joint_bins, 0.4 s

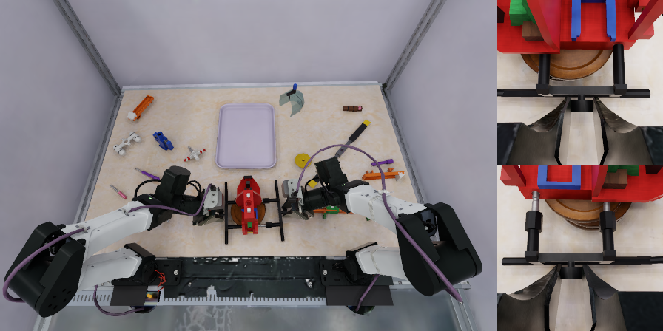R joints 20 75 27 -15 -56 -60, 174 -111 50, -5 86 -50, 100 6 0, 24. L joints -30 68 21 -3 45 40, 164 90 51, 4 -85 -53, -100 -5 0, 24. Camera -114 -18 855, 49 2 -87, 0 -100 -2

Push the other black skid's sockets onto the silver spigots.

142 129 127 147 135 149 0 128 128 128 128 128 128 0
